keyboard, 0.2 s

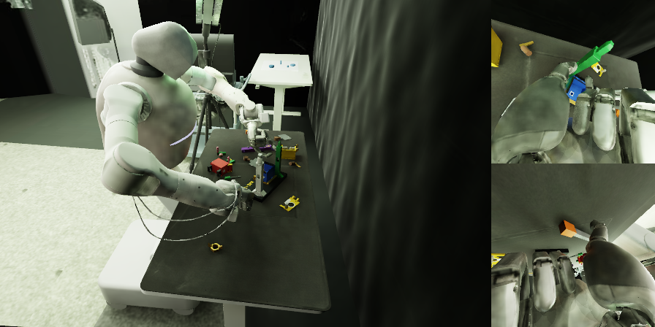R -44 770 890, -11 97 23, -82 4 -57, 93, tips -67 -41 197, -70 -152 196, -28 -79 96, -7 -84 89, 10 -90 78. L 124 667 1167, 82 35 -46, -54 20 -81, 31, tips -44 74 195, -43 113 194, -26 77 97, -6 79 93, 13 85 83. Camera 816, 0 53 85, 100 0 0

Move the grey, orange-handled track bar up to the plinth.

R> f4 w2 x39 thumb 5 -13 2 index 8 14 2 L> z2
